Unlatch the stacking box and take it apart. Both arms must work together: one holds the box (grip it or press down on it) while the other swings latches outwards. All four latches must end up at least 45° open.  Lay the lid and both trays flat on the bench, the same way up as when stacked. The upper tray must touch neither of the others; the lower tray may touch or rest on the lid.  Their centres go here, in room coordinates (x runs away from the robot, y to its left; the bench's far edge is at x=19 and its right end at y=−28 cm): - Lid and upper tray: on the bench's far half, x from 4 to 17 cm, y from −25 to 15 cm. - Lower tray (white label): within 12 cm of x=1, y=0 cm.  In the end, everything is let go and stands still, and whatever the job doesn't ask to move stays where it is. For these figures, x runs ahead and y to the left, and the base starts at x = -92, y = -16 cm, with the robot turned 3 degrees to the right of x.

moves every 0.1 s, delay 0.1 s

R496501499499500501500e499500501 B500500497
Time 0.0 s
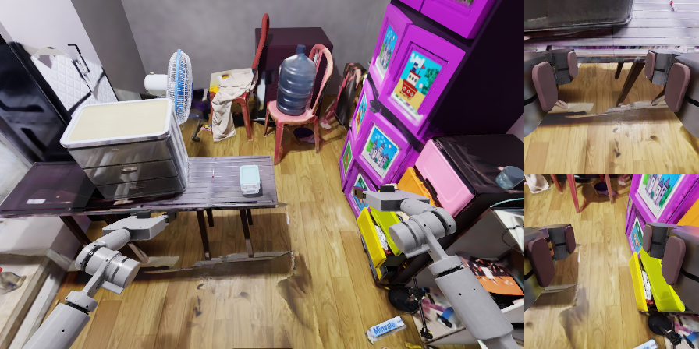C546 R613696421503565576600499497101e616643257 L394716405500566575600500500102e387646240 E500547

R486513489495501504500e498500503 L497498502
R472518483492503507500e495499506 L497497502
R459521477489504510500e491499510 L498498501
R448522469487504512500e489498513 L498499501
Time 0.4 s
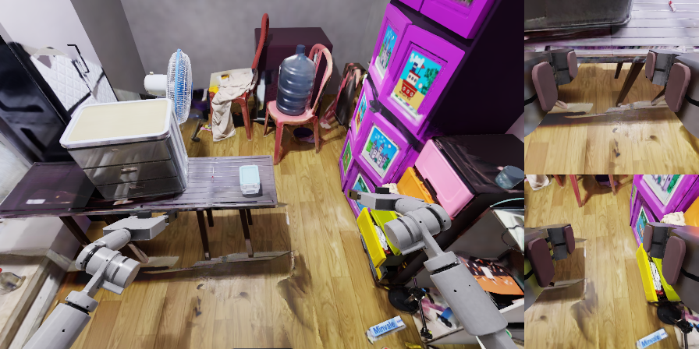C546 R605700417501571571599507492101e614642260 L395716405500566575600500500102e387646240 E500547

R440521461484505513500e487497515 L498499501
R434519452481506512500e485495519 L498499501
R433514444480505510500e484494519 L499499500
R436510436480504508500e483494518
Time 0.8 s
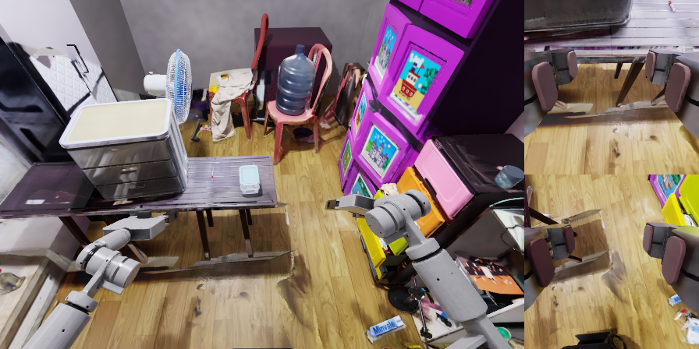C546 R578706399491585551595522479101e608640268 L394716405500566575600500500102e387646240 E500547

R443505430479505506500e483493517
R452500427479504503500e483492519
R463494428481503499500e483491517
R475491431483502496500e484491515
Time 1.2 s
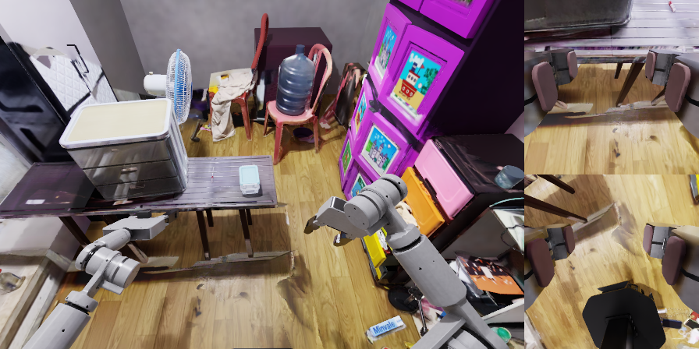C546 R557707374487595528591523465101e601637275 L394716405500566575600500500102e387646240 E500547

R485489438485501495500e486492513
R494489446488501494500e488493511
R499490456491501494500e490494509
R502492468493500495500e492495507
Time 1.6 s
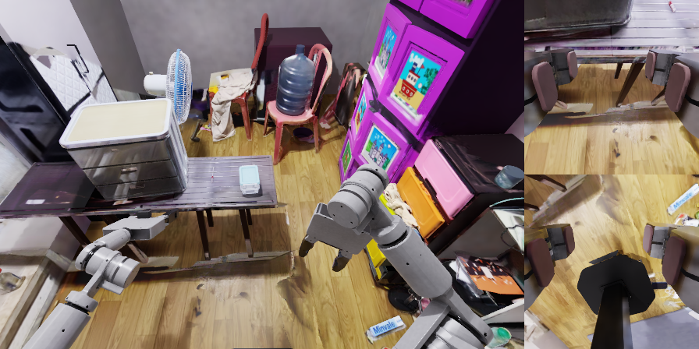C546 R550700346495600506590507457101e595633282 L394716405500566575600500500102e387646240 E500547

R503496480495499496500e495497504
R502501490498499498500e499499501
R502504494
R503504494
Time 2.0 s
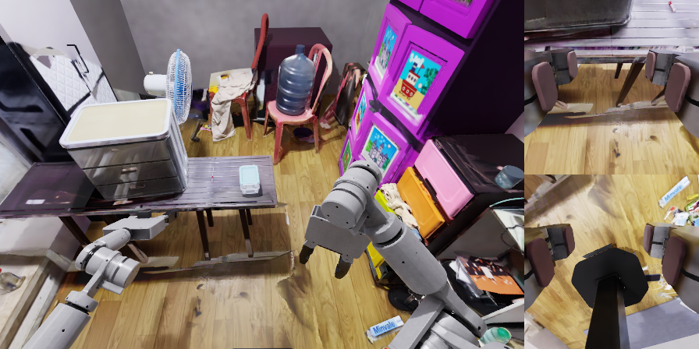C546 R549697340499600502590502457101e592632284 L394716405500566575600500500102e387646240 E500547

R503504494
R502504494
R502504494
R502502496
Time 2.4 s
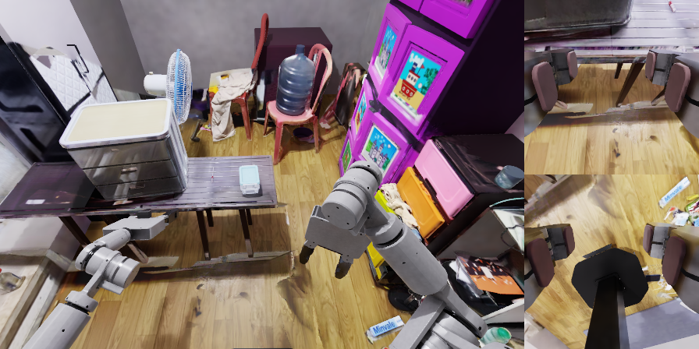C546 R550697340499600502590502457101e593632284 L394716405500566575600500500102e387646240 E500547

R501501498
hold
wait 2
L503500501e499500500
L512499503502501497500e497500499
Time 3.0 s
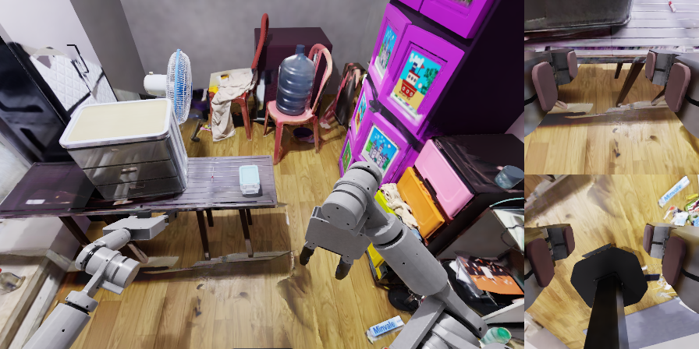C546 R550698340499600501590502457101e593632284 L394716405500566575600500500102e387646240 E500547

L524497506504501493500e494500496
L535497505505502490500e491499496
L547497503505503488500e489499494
L556497498505504485500e487498494
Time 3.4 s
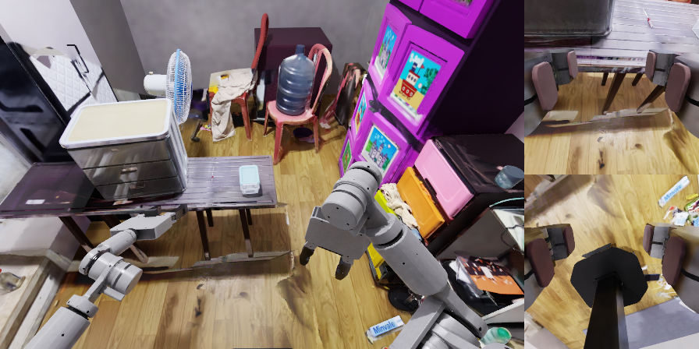C546 R550698340499600501590502457101e593632284 L407713408510559580599487498102e384646239 E500547

L566496492505506482500e485498492
L572497482503506479500e484497492
L577497472501507477500e482497492
L580498460499509476500e482496492
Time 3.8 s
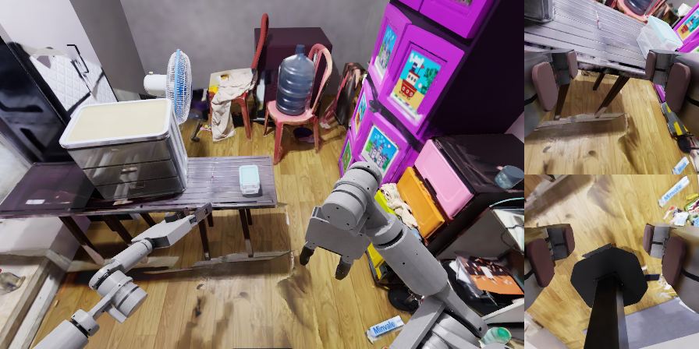C546 R550698339499600501590502457101e593632284 L437710404533547582590458488102e378645235 E500547

L579497449496510474500e482495492
L575496439493510474500e482495492
L570494431491511474500e483495492
L563492426489511474500e483494493
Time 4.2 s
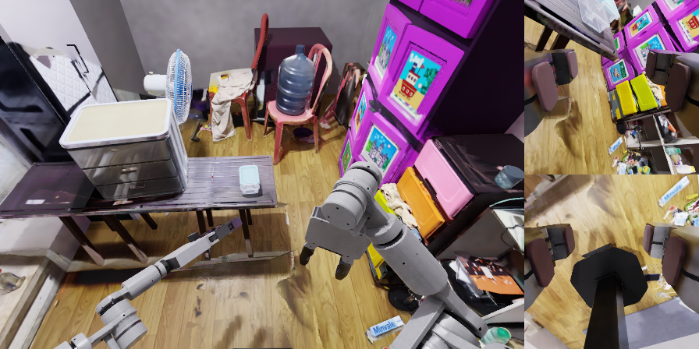C546 R550698339499600501590502457101e593632284 L472707381561533572563425481102e370643232 E500547

L553492423488511477500e485494493
L544490424487511478500e486495493
L534489430487510481500e488495495
L526490438488509484500e489495495
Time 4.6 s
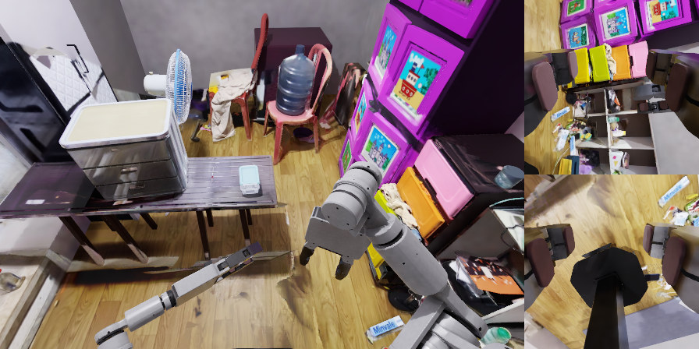C546 R550698339499600501590502457101e593632284 L494701349581518556529405490102e364640229 E500547

L519491448489507487500e492496496
L511493462492505491500e493497496
L506496478496503495500e496498498
L502499492e498499499
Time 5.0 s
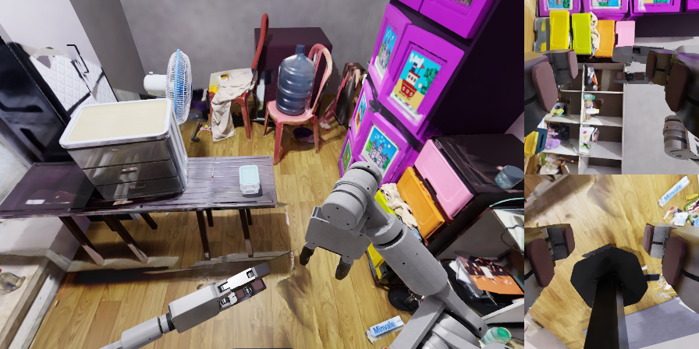C546 R550698339499600501590502457101e593632284 L502697329588510546511401501102e361639228 E500547

hold
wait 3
B505499504
B510498507
B515498510
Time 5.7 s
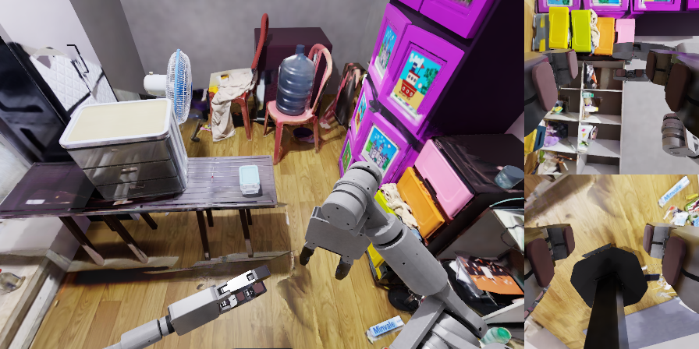C546 R550698340499600501590502457101e593632284 L502697328589510545510401502102e360639228 E500547

B518497510
B519497512
B519496513
B519496513
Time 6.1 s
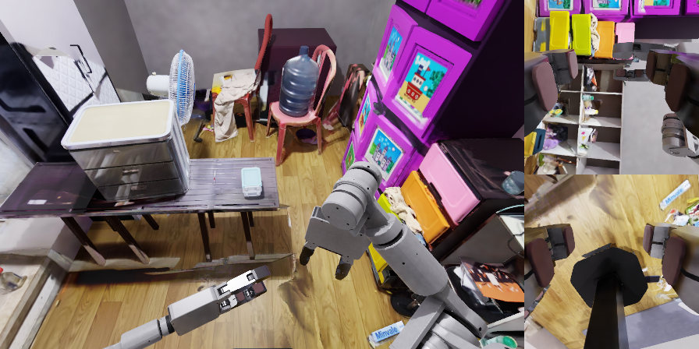C547 R549707334499600501591502458101e592641279 L501706323589510545510401502102e359648222 E500547

B520496514
B520496514
B520496514
B519496514
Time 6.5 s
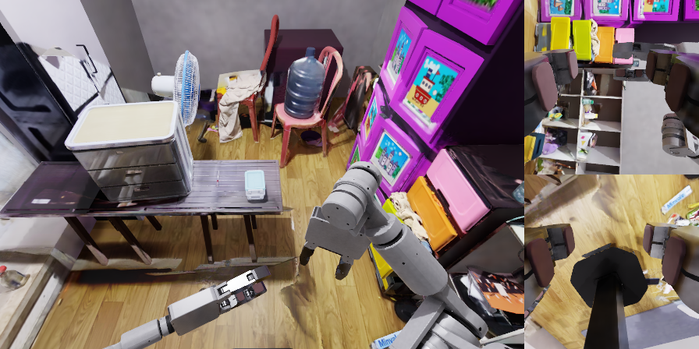C547 R550703337499600501591502458101e593637282 L502703326589510545510401502102e361644225 E500547

B519497513
B519497513
B519497514
B519496514
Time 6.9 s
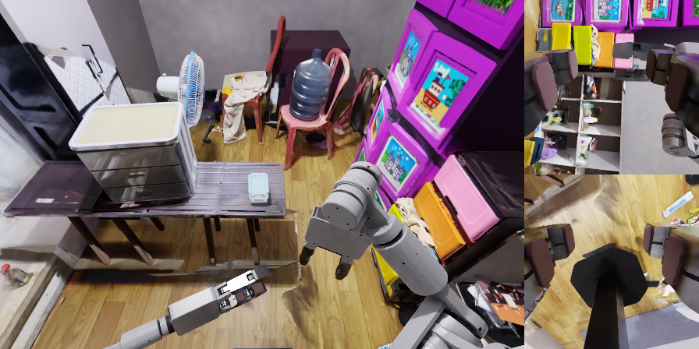C547 R544702337499600501591502458101e587636282 L496701326589510545510401502102e355643225 E500547

B519496514
B519496514
B520496513
B520496513
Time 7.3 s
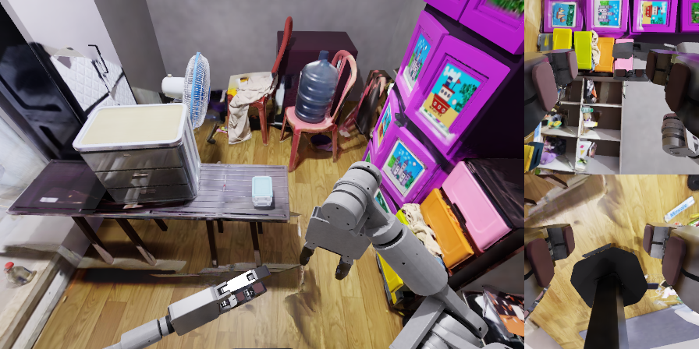C547 R548701337499600501590502457101e591635281 L500701326589510545510401502102e358642226 E500547

B520496514
B519496514
B519496514
B519496514
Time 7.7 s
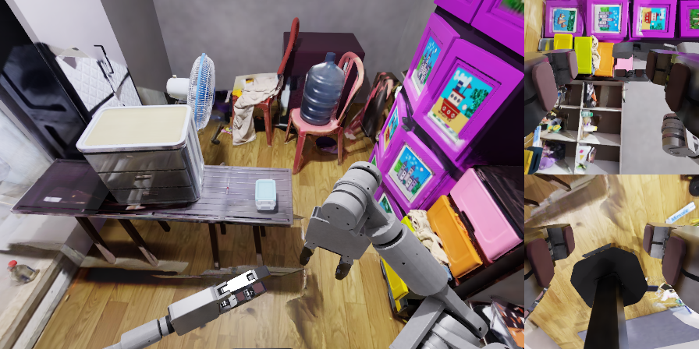C547 R551701331499600501590502457101e594635275 L503701319589510545510401502102e362642219 E500547

B519496514
B519496513
B519496513
B519496514
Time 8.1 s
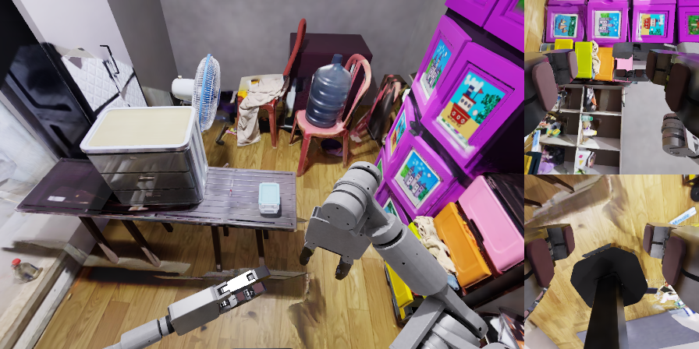C547 R548700336499600501591502458101e591635281 L500700324589510545510401502102e359641223 E500547

B519496514
B519497514
B519497514
B519497513
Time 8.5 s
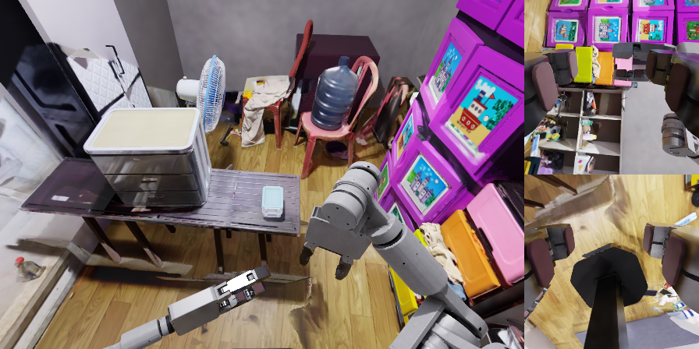C546 R549702338499600501590502457101e592636282 L501701327589510545510401502102e359643227 E500547

B519497513
B520497513
B520497514
B520497514
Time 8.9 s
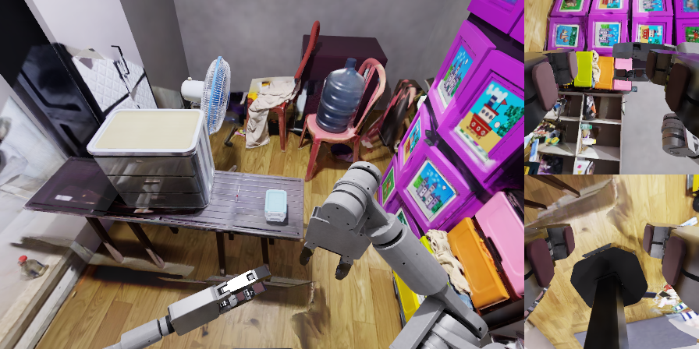C546 R553701342499600501590502457101e596635286 L505701331589510544510401502102e363642231 E500547

B519497514
B519498514
B519498513
B519498514
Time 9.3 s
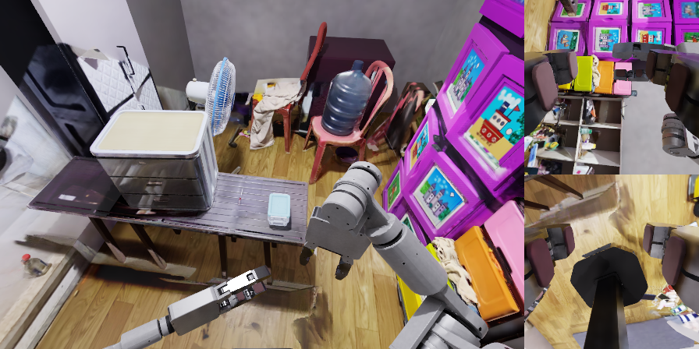C546 R551702337499600501590502457101e593637281 L503702326589510545510401502102e361643226 E500547

B520498514
B520499514
B520499514
B520499514
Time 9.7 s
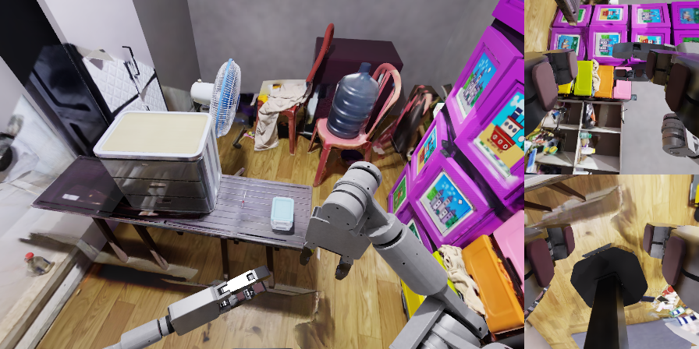C547 R549707336499600501590502456101e591642279 L501707325589510544510401502102e358649226 E500547

B520499513
B520499513
B519499513
B519499514
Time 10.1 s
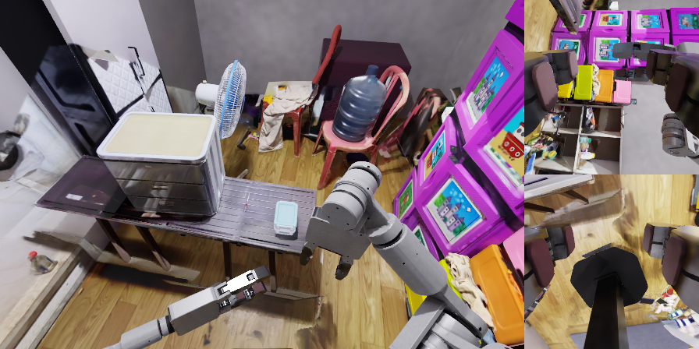C546 R550701339499600501591502458101e593635283 L502700327589510545510401502102e361642226 E500547

B519499514
B520498514
B520498514
B520498514
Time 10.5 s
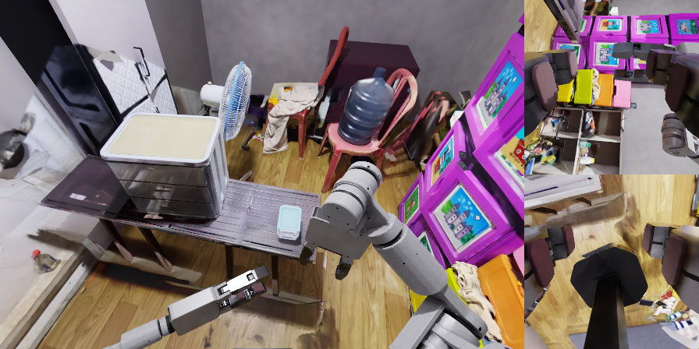C547 R551702336499600501591502458101e595636281 L503701324588510546510401502102e363643222 E500547

B520499514
B520499514
B520499513
B520499513
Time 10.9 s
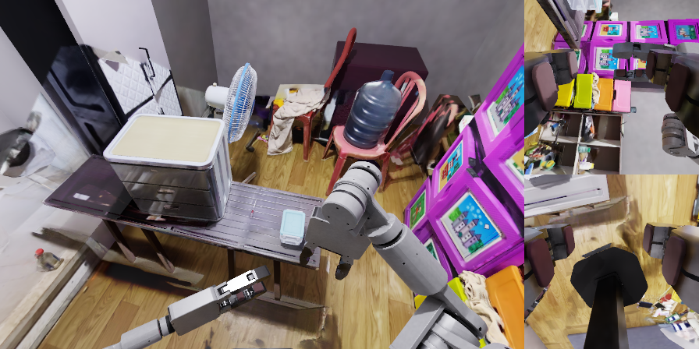C547 R550704338499600501590502457101e593638282 L502703326589510545510401502102e360645226 E500547

B520499514
B519499514
B519499514
B519498514
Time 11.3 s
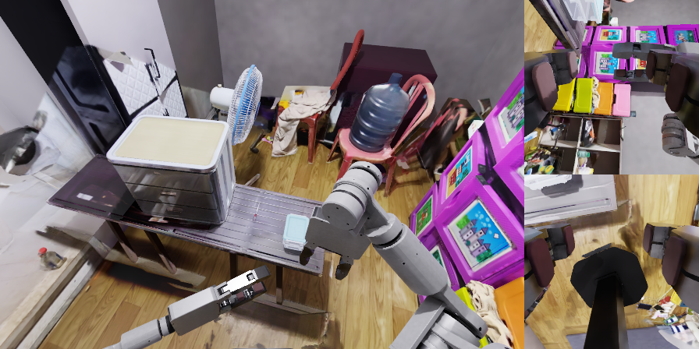C547 R548704334499600501590502457101e591639278 L500704323589510544510401502102e358646223 E500547

B520498513
B520498513
B520499513
B520499514
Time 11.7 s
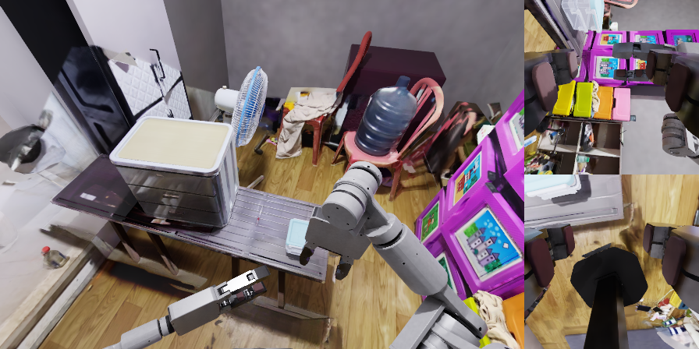C546 R553703339499600501591502458101e596637283 L505702327588510546510401502102e364644225 E500547

B520499514
B520499514
B520498514
B520498514
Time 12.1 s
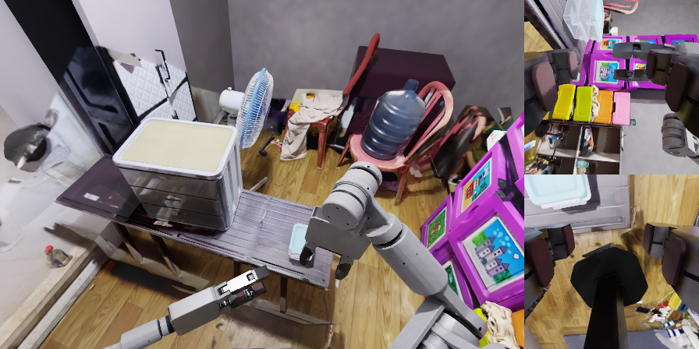C547 R552700337499600501590502456101e594635281 L504700326589510544510401502102e361641227 E500547

B520498514
B520499514
B520499513
B520499514
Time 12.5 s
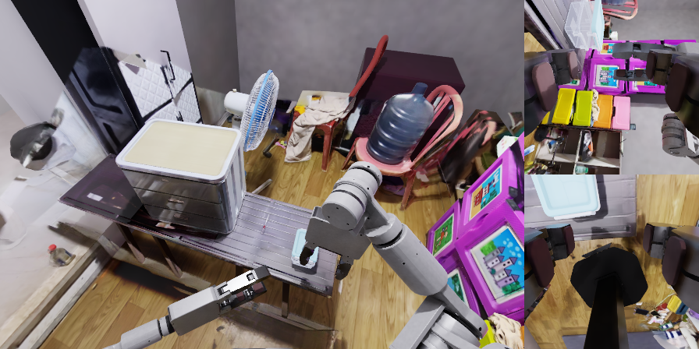C547 R551701337499600501590502457101e594636281 L503701325589510545510401502102e361643226 E500547

B519499514
B519498514
B519498514
B520498513
